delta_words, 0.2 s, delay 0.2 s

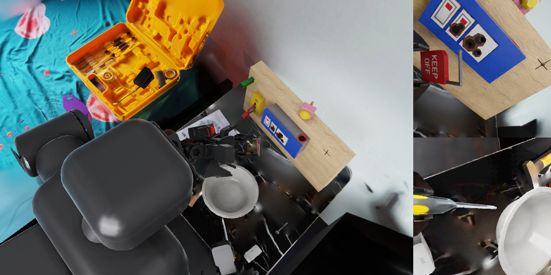R 73 1064 142, 2 80 60, 95 -20 24, 23. L 145 974 465, 91 34 23, -1 57 -82, 37. Camera 1086, 0 89 45, 100 0 0

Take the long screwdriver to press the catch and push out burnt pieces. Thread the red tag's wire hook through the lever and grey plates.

R right 0 tipaway 0 close 23 L left 2 down 8 away 10 tipnear 7 ccw 6 close 37
